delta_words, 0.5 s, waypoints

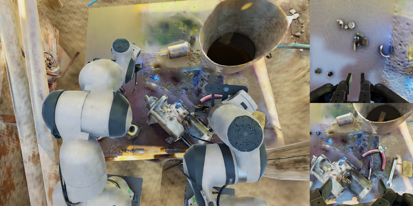R 180 750 231, 4 90 44, 100 0 -9, 89. L -172 1083 539, -5 99 14, 98 2 22, 21. Camera 1139, -3 95 32, 100 3 0

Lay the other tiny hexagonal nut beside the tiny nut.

R open 1 L left 59 down 16 away 87 tipnear 8 cw 17 tipright 1 close 1
